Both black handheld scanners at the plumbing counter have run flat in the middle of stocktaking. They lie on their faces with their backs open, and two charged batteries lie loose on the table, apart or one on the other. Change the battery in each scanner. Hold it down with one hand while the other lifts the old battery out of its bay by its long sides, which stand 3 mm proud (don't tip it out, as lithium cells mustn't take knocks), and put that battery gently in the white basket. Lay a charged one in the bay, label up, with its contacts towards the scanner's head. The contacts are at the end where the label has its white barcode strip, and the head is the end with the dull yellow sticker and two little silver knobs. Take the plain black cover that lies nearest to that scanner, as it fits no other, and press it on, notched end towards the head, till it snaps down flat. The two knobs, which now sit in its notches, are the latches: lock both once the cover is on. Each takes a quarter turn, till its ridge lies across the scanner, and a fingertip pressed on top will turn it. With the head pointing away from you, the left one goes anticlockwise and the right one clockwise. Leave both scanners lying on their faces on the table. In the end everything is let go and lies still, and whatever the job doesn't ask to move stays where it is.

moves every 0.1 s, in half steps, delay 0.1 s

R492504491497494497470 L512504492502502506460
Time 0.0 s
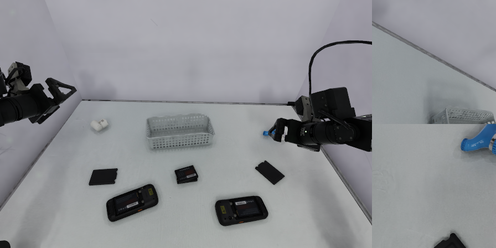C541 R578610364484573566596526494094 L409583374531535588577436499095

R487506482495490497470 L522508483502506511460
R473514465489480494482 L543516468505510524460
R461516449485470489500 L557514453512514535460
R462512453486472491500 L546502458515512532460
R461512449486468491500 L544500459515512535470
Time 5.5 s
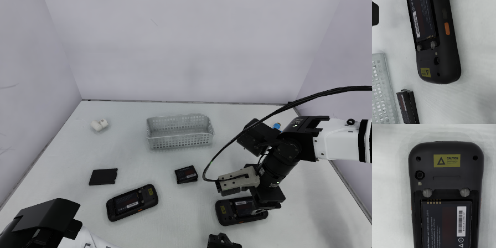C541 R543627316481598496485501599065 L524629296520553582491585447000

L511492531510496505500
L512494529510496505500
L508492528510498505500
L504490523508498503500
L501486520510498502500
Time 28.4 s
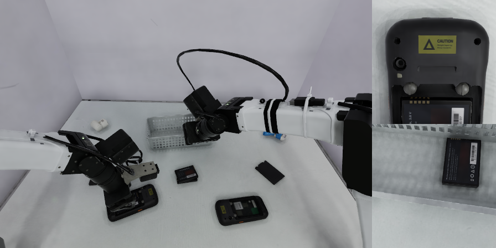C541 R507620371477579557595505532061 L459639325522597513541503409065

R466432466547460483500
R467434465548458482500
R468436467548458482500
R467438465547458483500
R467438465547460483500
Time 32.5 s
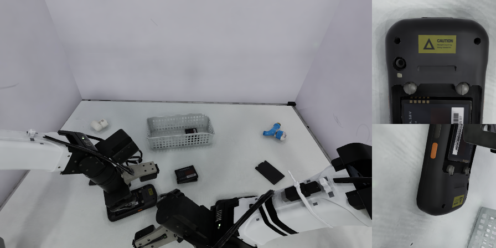C541 R485635316449560562460420544061 L459639325522597513541503409065

R479474500505500509500
R493490501
hold
R503504500
R503506500
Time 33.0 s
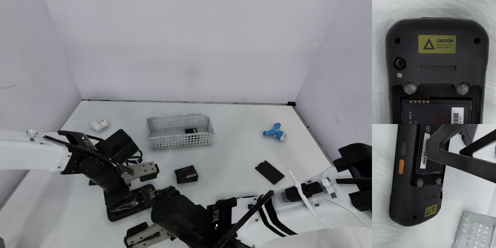C541 R481630316446555564464417542061 L459639325522597513541503409065

R503506500
R503506500
R503504500
R503502500
hold
R503502500
hold
R497506508500500500460
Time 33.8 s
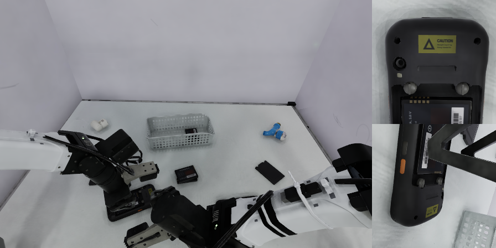C541 R481631316446555564464417542061 L459639325522597513541503409065

R489510515501500502460
R481514521501500502460
R473510526501498504478
R468500533501498507486
R465494533502498511500
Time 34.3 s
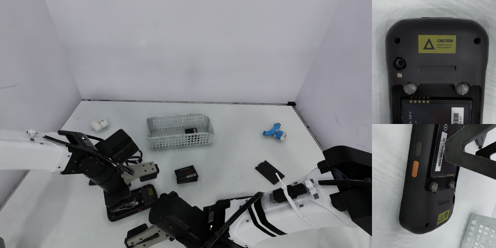C541 R480635318448556564462417541000 L459639325522597513541503409065

R462494530501498513500
R463500527499496511500
R469508522498496507500
R476512518
R482506510
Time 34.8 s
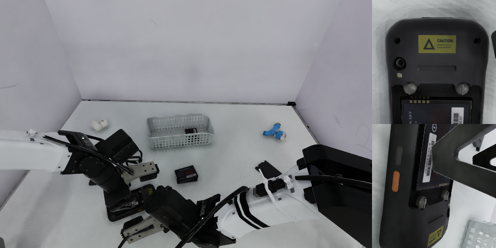C541 R476638323447555564464417541000 L459639325522597513541503409065

R485506505498498504500
R489504502500498503500
R489504502
R489504502498498501500
R491506502
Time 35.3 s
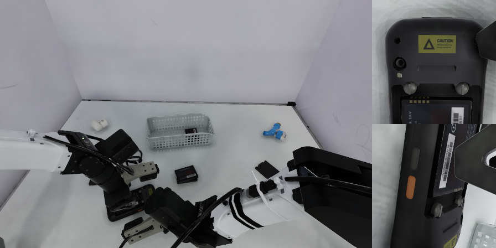C541 R476641324448556564462417541000 L459639325522597513541503409065

R494506500
R496510498498498501500
R496508498
R499510498
R499508498
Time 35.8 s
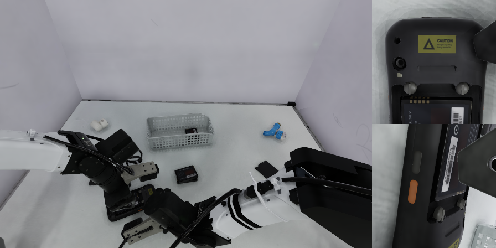C541 R476642324447556564463417541000 L459639325522597513541503409065

R499508498
R499508498
R500508500
R500508500
R500508497
R500508497
R500508497
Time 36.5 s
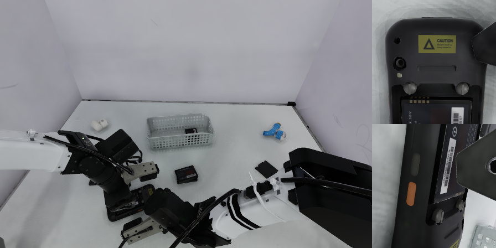C541 R475642324447555564463417541000 L459639325522597513541503409065

R502508499
R503508497
R503508497
R504510499 L499506498
R504514499499500496500 L497510497497500503500
R504512499 L497516497495500504500
R504512499 L496520495494500505500
R506512498 L495526494492500507500
R506512498 L493530492491500508500
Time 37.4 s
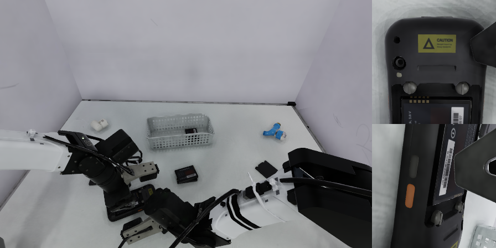C541 R475642324446555564464416541000 L459639325522597512541502409065

R506512498 L492534491492500509500
R506514498 L493534492492500509500
R506512498 L495528494492500507500
R506512498 L495524494492500507500
R506512498 L496520495494500505500
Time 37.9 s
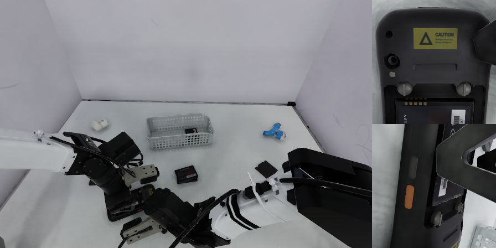C541 R475642324446555564464416541000 L458641324519598510541501409065

R506512498 L498518494495500504500
R507512499 L498516494495500504500
R507512499 L496516495495500504500
R507512499 L497516497
R507512499 L497512497
R506512498 L497512497
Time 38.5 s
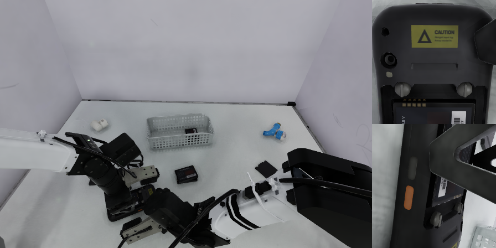C541 R475642324446555564464416541000 L458642324518598509541501409065

R506510498 L499510498
R506510498 L497510497
R507510499 L499510498
R506508498 L499510498
R504508499 L497510497
R504508499 L497510497
R504508499 L497510497
R504508499 L497510497
R504508499 L499510498
R504508499 L497510497
R504508499 L497510497
R504508499 L499510498
R504508499 L497510497
R504508499 L497510497497500503473
R504508499 L497510497497500503473
R504508499 L497510497498500504483
R504508499 L496510498498500504489
R504508499 L496510498498500504489
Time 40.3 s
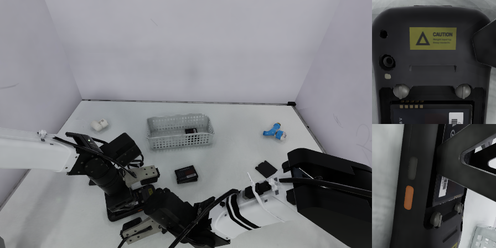C541 R475642324446555564464416541000 L458642324519598509541500409050

R506508500 L496510498498500504489
R504508499 L496510498
R504508499 L496510498
R504508499 L496510498
R504508499 L496510498
R504508499 L496502498
R504508499 L496492498
R504508499 L496484498
R504508499 L496474498
R504508499 L496466498
R504508499 L497458500
R504508499 L497452500
R504508499 L497450500
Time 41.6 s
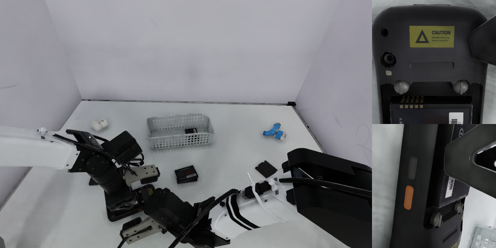C541 R475642324446555564464416541000 L458641323517598507541499409051

R504508499 L500454503
R504508499 L504456505505500496490
R506508498 L504460505506500495490
R506508498 L504462505506500495490
R506508500 L505462506506500495490
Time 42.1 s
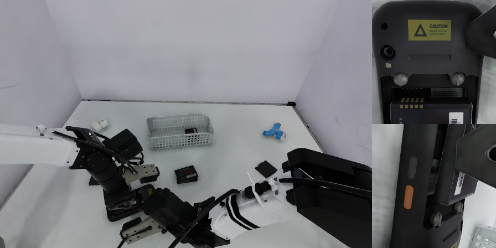C541 R475642324446555564464416541000 L457639323515599505541499409051

R506508500 L505462506508500493490
R506508500 L505466506506500495490
R506508498 L509476511508500493490
R506508498 L508490509
R504508499 L505502506
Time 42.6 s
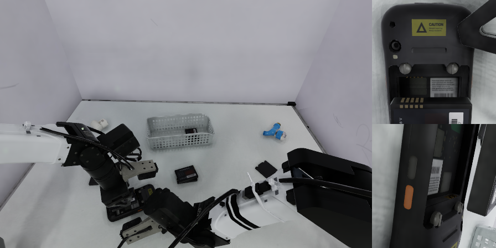C541 R475642324446555564464416541000 L457634323517598507541500409051

R506508500 L503504503
R506508500 L503504503
R506508498 L503504503
R506508498 L503504503
R506508498 L503504503
R504508499 L501504502
R506508500 L500504500
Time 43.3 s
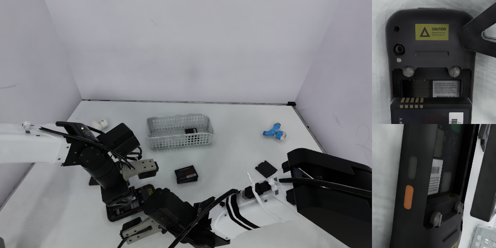C541 R475642324446555564464416541000 L458634323517598508541500409051

R506508500 L499504498
R506508498 L499504498
R506508498 L497504497
R498492501500500500507 L500488506498500501507
R494478505504500505500 L502470514
R490454506505500509500 L508434533
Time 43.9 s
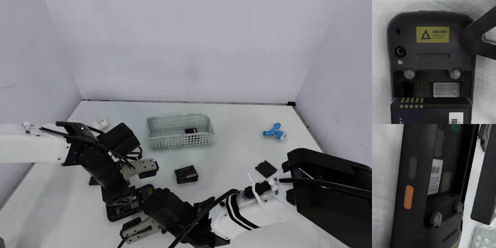C541 R475642324446555564464416541000 L458634324518598509541501409051

R485432507507500515500 L512404545498498501500
R488406508506502519500 L511404565501486502500
R488380508505502524500 L505420573501474502500
R515380505494506521500 L499460572500462503500
R536382505484512519500 L498488571500454503500
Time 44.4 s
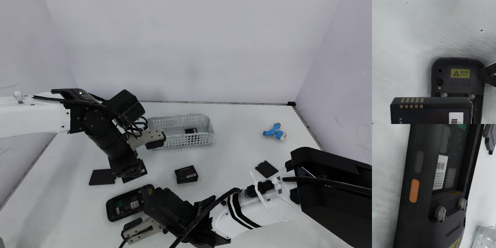C541 R476641324448558563460418542000 L464616336522596516546504411051

R556382507476518518500 L501502571503450500500
R563384509472522519500 L503500574506448498500
R545390509477520522500 L504494565508456493500
R548402506476520521500 L509488574512454492500
R552410502475520519500 L511488580513452491500
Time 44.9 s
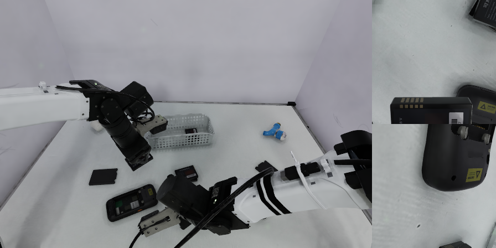C541 R491637323461573556457432559000 L466617347517596521566505425051

R542414503479518521500 L513488573513458491500
R546410505477520520500 L513490579513456491500
R546410505476520521500 L510490582513454491500
R535414507480518520500 L509486577515458493500
R541414507480520520500 L509488580516456491500
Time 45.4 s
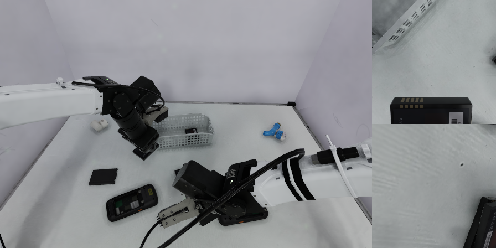C541 R507636321474587543459450576000 L470616358515594530581506442051

R544418504478520517500 L507488581516452491500
R532420507483516520500 L506486574515458493500
R536418508482518519500 L507486581516454491500
R538418510480518520500 L506488583516452491500
R526422509486516520500 L502488575515456493500
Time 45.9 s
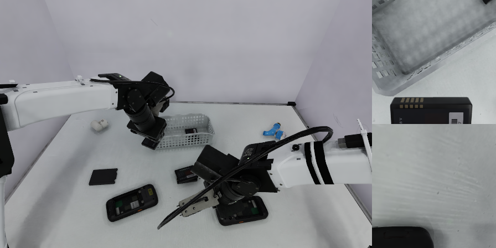C541 R523634319488596527465470589000 L474616369511591539592506461051

R529422512484516519500 L500490577516454494500
R532422512483516517500 L496490578515452495500
R520424514489514520500 L494488569513456497500
R527424519487516519500 L493490575513454497500
R532426515486514517500 L488494574513448497500
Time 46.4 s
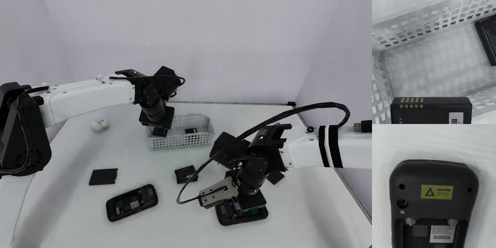C541 R538632317499600507476493597000 L479615382506587548599502483051

R516430518493510519500 L486494563511456498500
R504434523500506521500 L480522557504460499500
R493438519506500522500 L474548549496462501500
R480440523511498525500 L476542545496468501500
R471442531518498527500 L472560535491476502500
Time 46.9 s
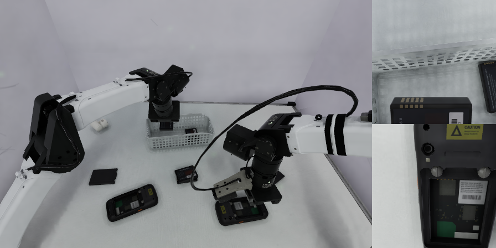C541 R547630315504599490485510598000 L482618393500585552600498503051

R464444534522498528500 L465572515485484505500
R459444535523498530500 L471570512487488503500
R458446537523498530500 L479570513487492501500
R459446538525498529500 L484558512489492499500
R461450537524498527500 L489548512490494498500
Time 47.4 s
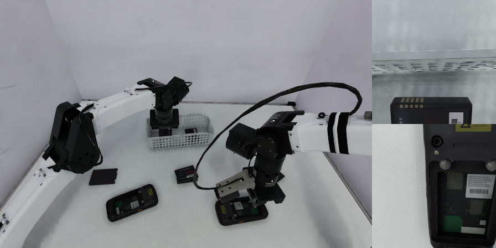C541 R548628315503599489485511598000 L480632395494589545599501510051

R468462530518498521500 L492534515493494495500
R477482522512498514500 L491524514496496495500
R488498513505500506500 L488522510495494497500
R494504505 L487516509497494497500
R498506501 L487522509
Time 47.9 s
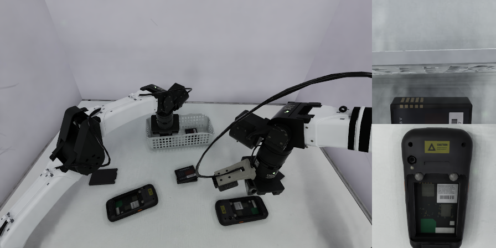C541 R544622319492600498483501599000 L480638396495591541599501510051

R500506500 L487522509497496500500
R502506499 L487522509
R503506497 L486520512497496500500
R503506497 L486522512
R503506497 L488522513
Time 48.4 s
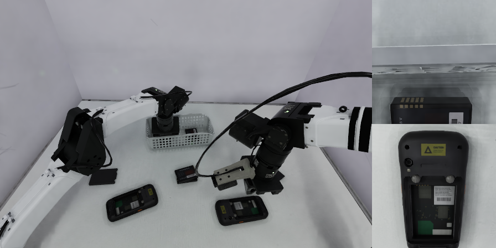C541 R543622319492600499483500599000 L480642396495592540599501510051

R503506497 L486516512
R503506497 L486516512
R503504497 L486516512
R503504497 L485516510
L485516510
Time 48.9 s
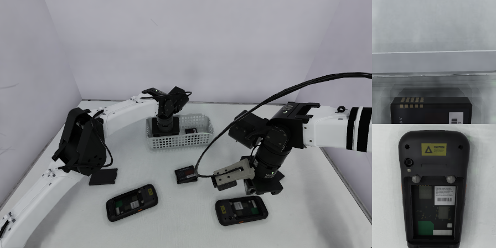C541 R543622319492600498483500599000 L480642396495592540599500510051

L487516509
L487514509
L487514506
L491512502
L493510498
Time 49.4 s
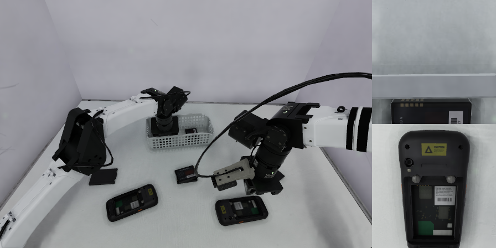C541 R543622319492600498483500599000 L479643398496591540599500511051

L495508497
L496508495
L496506495
L496506495
L496504495
L496504495
L498502494
L498502494
L498502494
L498502494
L496502495
L499500496
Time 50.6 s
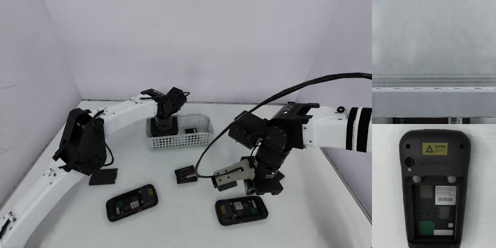C541 R544623319492600498483501599000 L479644398495592540599500512051

L499500496
L499498496
L499498496
L499494496497500500514
L500490497499500498511
L504474502502500496508
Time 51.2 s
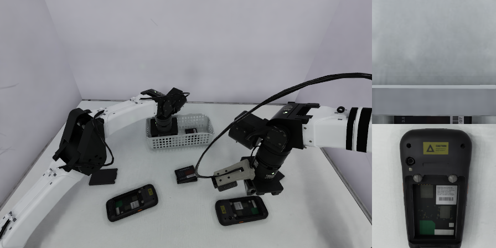C541 R544623319493600498483501599000 L478645397494592538599501512058

L512452514511500491500
L516422518515500487500
L520392523521500482500
L522350526528500478500
L522352526528500478500
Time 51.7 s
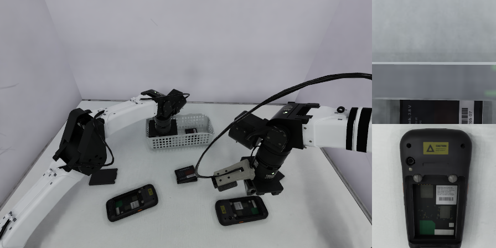C541 R544623319493600498483501599000 L477645396493593536599503512062

L521360527528500478500
L521344527530500477500
L524336506532500475500
L524354506528500478500
L528330489533500474500
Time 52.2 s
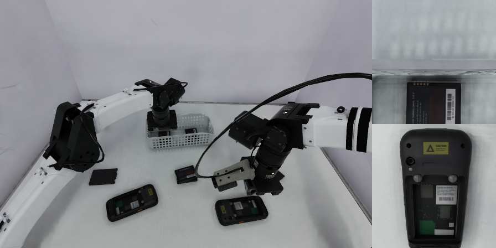C541 R544623319493600498483501599000 L477633396496591541599498513062

L534348502533500474500
L536372477528500478500
L546388458524502479500
L547404435521502482500
L547404457523502480500
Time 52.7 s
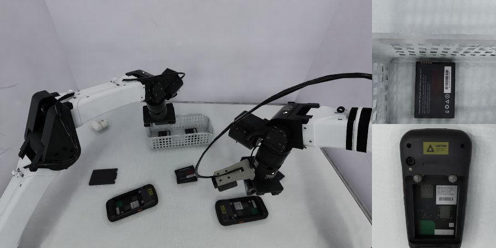C541 R544623319493600498483501599000 L477622388498589545599496513062

L550402460523506478500
L550408460520510480500
L545422445514512483500
L555436444507524483500
L561450445503534485500
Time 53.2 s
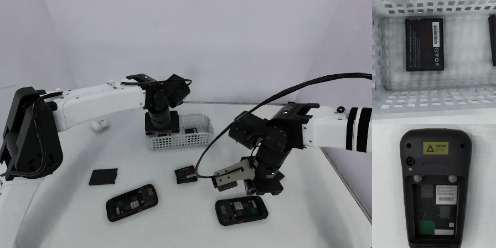C541 R544623319493600498483501599000 L481619375500590544600496507062

L566464448495544485500
L566474448491550487500
L569476445488554486500
L568486441485556489500
L564494439482556492500
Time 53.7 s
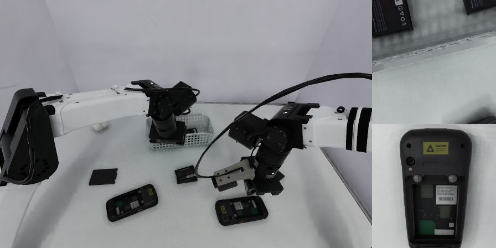C541 R544623319493600498483501599000 L488622365508594534599497486062

L562498441482554492500
L557500453485546492500
L555498463489540491500
L553490473492534488500
L553482478494530487500
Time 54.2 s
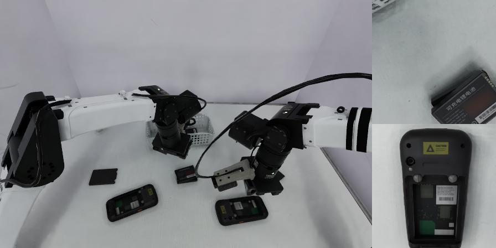C541 R544623319493600498483501599000 L492627355510598519593498463062

L552476481497526484500
L549478484498524486500
L545476488498520486500
L545478488498518486500
L546480489498518486500
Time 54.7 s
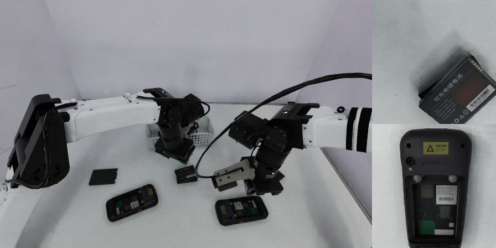C541 R544623319493600498483501599000 L494629352511599513589497454062

L545480488498518486500
L545476490506554489500
L543472495513588494500
L540470497520618496500
L541468499523632499500
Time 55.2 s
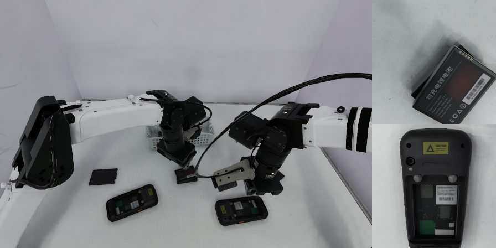C541 R544623319493600498483501599000 L495630350510599510576499435062

L540470500519602494500
L540470500513570491500
L540470500509540486500
L540470500505524485500
L540470500504516483500
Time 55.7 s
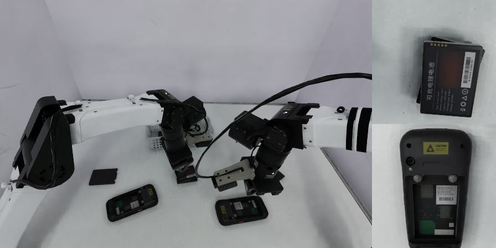C541 R544623319493600498483501599000 L495630350510599510539506408062

L540470500504512483500
L535474501503508485500
L528480502502504487500
L518486503502502490500
L510494505
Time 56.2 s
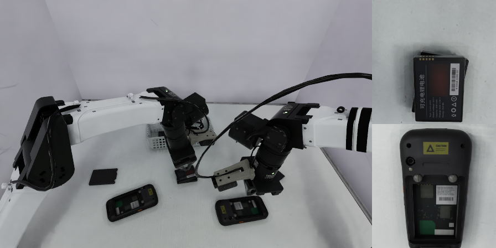C541 R544623319493600498483501599000 L499627350516598510534504406062

L503496503
hold
hold
hold
L496498498
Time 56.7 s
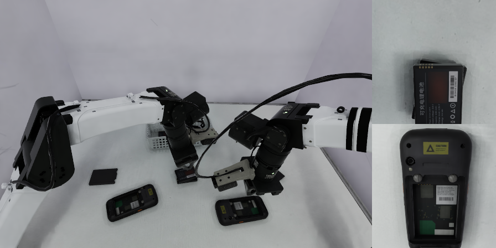C541 R544623319493600498483501599000 L501627350518598511533504406062

L496500498
L496498498
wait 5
L500496500
L500496500
L504514502498498504509
L508532503495498507509
L510550502494496511506
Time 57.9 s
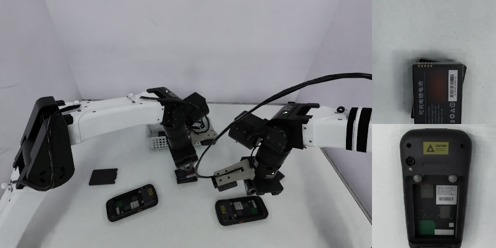C541 R544623319493600498483501599000 L500627350518598510534504406067

L508566501491498514500
L502576496489498518500
L496564495490498516500
L495550497492498512500
L496540498495498510500
